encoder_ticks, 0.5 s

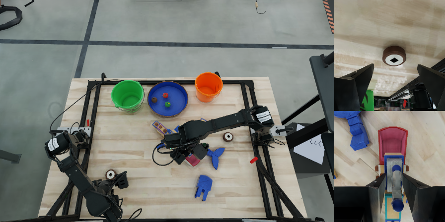R joints 10 116 97 -70 0 -127, -60 -74 109, 1 1 -100, -72 69 0, 25. L joints -55 114 76 -79 -10 18, -184 293 57, 48 12 -87, -24 97 0, 71. Camera -297 9 1021, 43 1 -90, -1 -100 -2
2163,3370,3149,1246,2049,601,25,1426,3350,2907,1151,1932,2252,71

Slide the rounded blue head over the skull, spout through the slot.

2164,3369,3203,1191,2049,602,45,1426,3350,2907,1151,1932,2252,72
